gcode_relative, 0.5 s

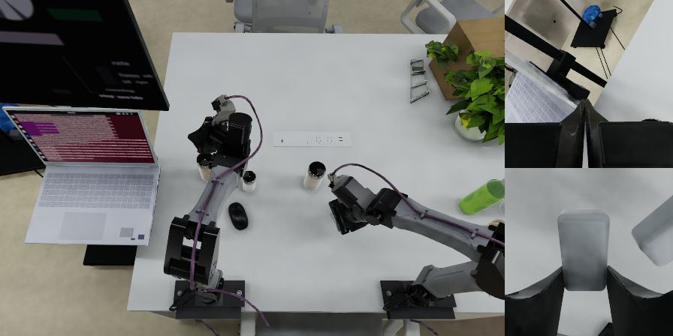R 192 -99 89, 29 14 -95, 40 -92 -1, 40. L 405 362 256, 65 73 -22, 50 -62 -61, 0. Camera -124 193 1064, 46 -1 -89, 0 -100 1

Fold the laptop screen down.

T1 G91 G1 X14.1 Y71.3 Z-1.7 A0.2 B-0.2 C-0.1 S0.0
T2 G91 G1 X32.4 Y27.0 Z33.4 A9.3 B1.9 C5.5 S0.0
